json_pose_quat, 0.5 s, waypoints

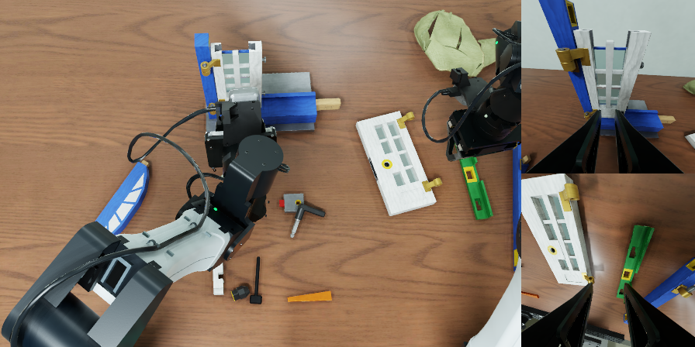R 375 -300 73, -9 11 -99, 21 -97 -13, 40. L 415 70 149, 95 7 -29, 7 -100 0, 17. Camera 34 36 901, 34 0 -94, 0 -100 0
{"right": {"position": [0.375, -0.300, 0.073], "rotation": [0.060, -0.991, -0.110, 0.039], "gripper": 0.040}, "left": {"position": [0.415, 0.070, 0.149], "rotation": [0.019, -0.804, -0.030, -0.594], "gripper": 0.017}}

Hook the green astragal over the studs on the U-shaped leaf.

{"right": {"position": [0.367, -0.326, 0.069], "rotation": [0.005, -0.994, -0.078, 0.077], "gripper": 0.041}, "left": {"position": [0.416, 0.070, 0.149], "gripper": 0.016}}
